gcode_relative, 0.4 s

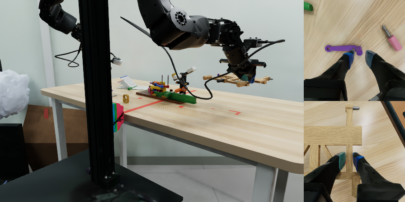R 360 -351 119, 62 -24 -74, -37 -93 -1, 12. L 258 264 50, 17 -20 -97, -79 -62 -1, 22. Camera -400 -547 230, 75 61 -25, 63 -77 0

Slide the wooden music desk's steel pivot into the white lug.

T1 G91 G1 X-18.1 Y23.2 Z44.8 A-0.4 B-2.6 C10.2 S0.0
T2 G91 G1 X0.0 Y0.0 Z0.0 A0.0 B0.0 C0.0 S21.4
